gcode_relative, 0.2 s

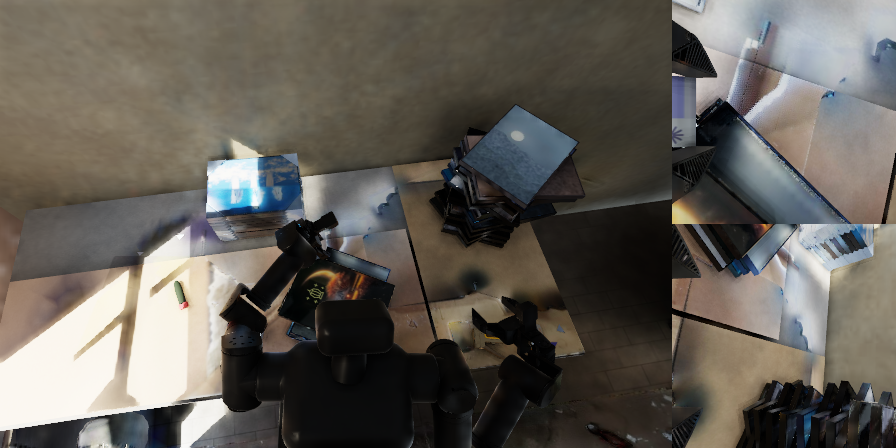R 264 -450 306, 75 30 -59, 36 -93 -2, 103. L 519 71 139, 17 -34 -92, -91 -40 -2, 63. Camera -101 36 1538, 46 -1 -89, 1 -100 1

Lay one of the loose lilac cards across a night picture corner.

T2 G91 G1 X0.2 Y-0.1 Z-0.4 A0.0 B0.0 C0.0 S76.7
